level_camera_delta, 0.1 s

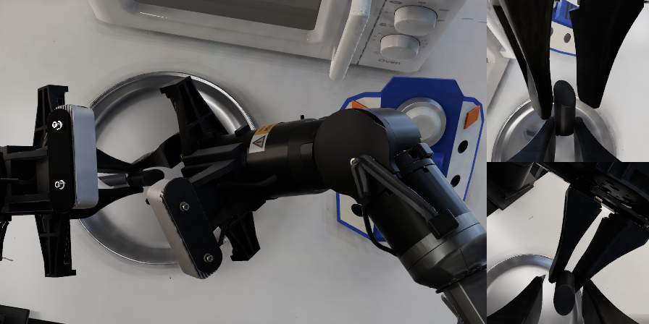R -80 620 125, -76 65 4, -35 -46 82, 28. L -109 636 127, 73 67 14, 6 15 -99, 12. Camera 893, 0 98 22, 100 0 0

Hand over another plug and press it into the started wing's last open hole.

R495501501501500501502 L500500500500500500494
